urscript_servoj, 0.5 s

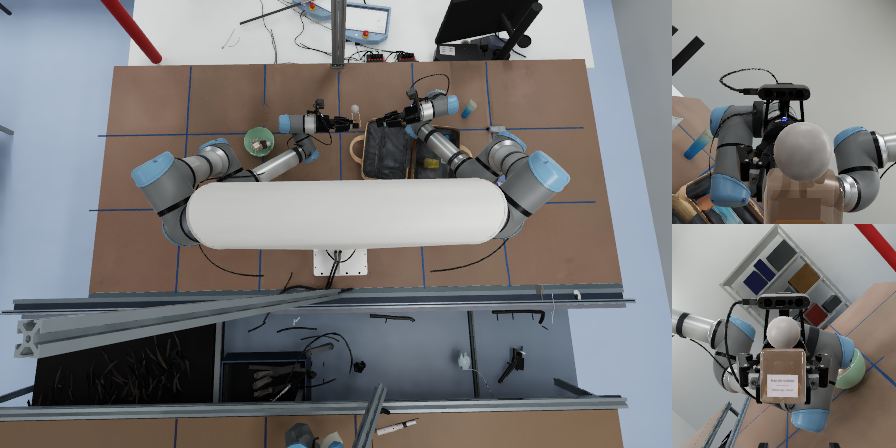R joints 54 -49 51 57 137 87, 506 -173 282, -14 98 -17, 72 -2 -70, 43. L joints -38 -146 -47 -219 -117 -73, 498 -73 291, -1 -100 -3, -71 -2 71, 47. Camera -175 29 1620, 18 0 -98, -3 -100 0
servoj([0.9512, -0.8514, 0.8837, 0.9987, 2.3942, 1.5264]) # right
rq_move(129) # right
servoj([-0.6605, -2.5504, -0.8130, -3.8301, -2.0336, -1.2708]) # left
rq_move(118) # left

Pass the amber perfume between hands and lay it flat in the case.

servoj([0.9412, -0.8419, 0.8764, 1.0134, 2.3754, 1.5490]) # right
rq_move(128) # right
servoj([-0.6522, -2.5753, -0.7794, -3.8665, -2.0138, -1.2801]) # left
rq_move(236) # left
